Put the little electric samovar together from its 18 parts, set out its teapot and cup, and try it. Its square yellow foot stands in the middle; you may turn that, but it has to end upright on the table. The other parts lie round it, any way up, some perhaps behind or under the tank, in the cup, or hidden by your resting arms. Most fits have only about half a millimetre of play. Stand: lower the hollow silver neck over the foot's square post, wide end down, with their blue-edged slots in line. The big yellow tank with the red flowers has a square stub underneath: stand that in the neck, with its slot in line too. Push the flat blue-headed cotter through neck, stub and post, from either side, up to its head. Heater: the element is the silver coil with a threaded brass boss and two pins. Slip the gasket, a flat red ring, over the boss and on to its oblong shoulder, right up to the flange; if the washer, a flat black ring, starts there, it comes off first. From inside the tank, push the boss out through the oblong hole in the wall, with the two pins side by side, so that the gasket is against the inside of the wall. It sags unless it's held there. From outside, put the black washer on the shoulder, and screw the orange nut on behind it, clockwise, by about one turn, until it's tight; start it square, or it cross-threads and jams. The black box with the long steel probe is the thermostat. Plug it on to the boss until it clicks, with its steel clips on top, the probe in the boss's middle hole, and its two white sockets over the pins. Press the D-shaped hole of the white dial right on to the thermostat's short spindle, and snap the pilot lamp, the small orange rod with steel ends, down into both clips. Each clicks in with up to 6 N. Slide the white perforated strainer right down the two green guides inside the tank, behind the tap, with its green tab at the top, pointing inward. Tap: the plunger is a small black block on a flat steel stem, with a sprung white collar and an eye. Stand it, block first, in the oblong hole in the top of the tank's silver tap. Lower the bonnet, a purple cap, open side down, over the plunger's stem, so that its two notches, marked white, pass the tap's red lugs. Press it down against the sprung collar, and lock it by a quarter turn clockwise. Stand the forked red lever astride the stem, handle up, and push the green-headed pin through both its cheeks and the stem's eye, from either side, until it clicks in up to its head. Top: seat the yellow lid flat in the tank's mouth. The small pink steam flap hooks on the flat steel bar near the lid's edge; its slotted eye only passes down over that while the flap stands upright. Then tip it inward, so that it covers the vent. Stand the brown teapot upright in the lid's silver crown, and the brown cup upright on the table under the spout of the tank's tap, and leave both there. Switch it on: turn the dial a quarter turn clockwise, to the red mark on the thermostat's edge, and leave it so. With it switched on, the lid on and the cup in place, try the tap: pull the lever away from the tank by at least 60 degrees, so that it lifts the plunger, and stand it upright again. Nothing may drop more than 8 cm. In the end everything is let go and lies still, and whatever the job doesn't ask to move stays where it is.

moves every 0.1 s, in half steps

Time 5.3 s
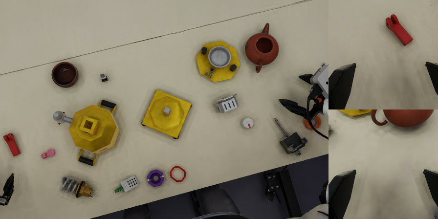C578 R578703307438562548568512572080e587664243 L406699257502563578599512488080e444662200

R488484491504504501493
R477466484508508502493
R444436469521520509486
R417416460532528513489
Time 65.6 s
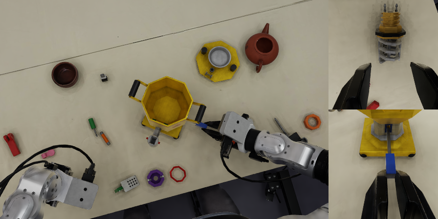C578 R524700283420550533539501592009e591650248 L447695249498600499469499405045e439631209

R493500505
R491500504
R491500504
R491500504
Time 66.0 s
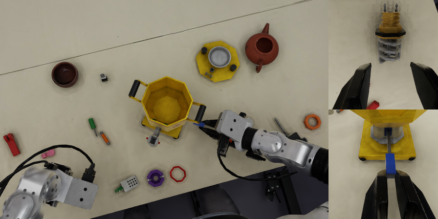C578 R523700284420550533539501592009e591650249 L447695249498600499469499405045e439631209

R491500504
R488502506
R488502506
R489500504
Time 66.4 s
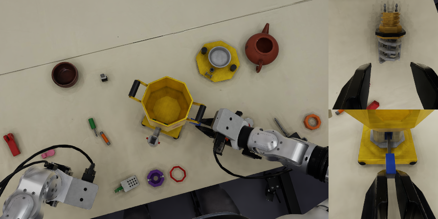C578 R521700285420550533539501592009e590652250 L447695249498600499469499405045e439631209

R491500504
R489500504
R489500504
R493500503
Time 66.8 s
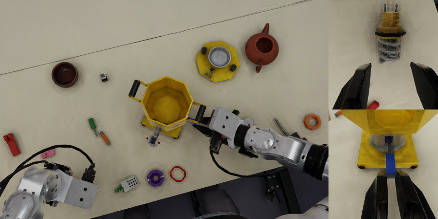C578 R519700285420550533539501592009e589652251 L447695249498600499469499405045e439631209

hold
hold
hold
R500500502500500500514
R500500500500500500507
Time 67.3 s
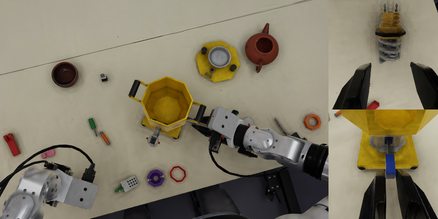C578 R519700286420550533539501592012e589653251 L447695249498600499469499405045e439631209

hold
hold
hold
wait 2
R498498500504500511500
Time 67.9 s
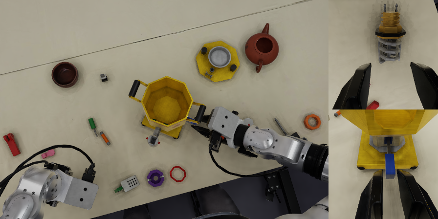C578 R519700286420550533539501592016e589653250 L447695249498600499469499405045e439631209

R498498500509500523500
R497496503514500530500
R497492505518500531500
R497492503518500529500
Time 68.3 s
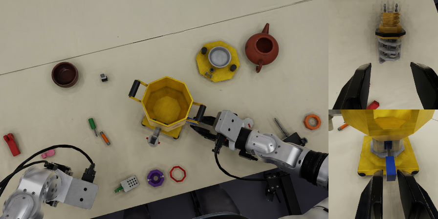C578 R518700286413533537540503591016e588658248 L447695249498600499469499405045e439631209

R498494502518498529500
R498494500512498517500
R502498500506498508500
R503500497502498500483
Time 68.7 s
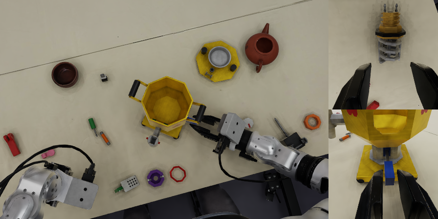C578 R518699286410521539540502592013e587662246 L447695249498600499469499405045e439631209

R501504496502498498483
R501504496500498498490
R500504498500500498490
R500504498500500500490
